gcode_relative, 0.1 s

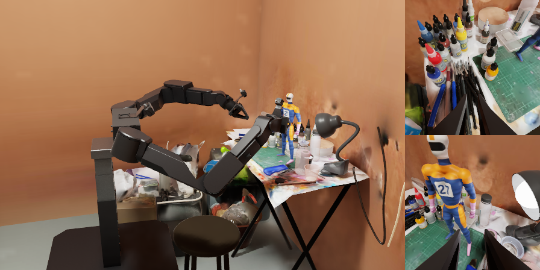R 779 -169 218, 78 58 -23, 60 -80 1, 30. L 718 184 141, 77 -23 -59, -29 -96 0, 14. Base. Camera 85 -1721 771, 19 92 -34, 98 -21 0

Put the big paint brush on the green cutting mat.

T1 G91 G1 X0.0 Y0.0 Z0.0 A0.0 B0.0 C0.0 S31.9
T2 G91 G1 X2.1 Y10.7 Z-12.5 A0.4 B1.4 C0.6 S13.7
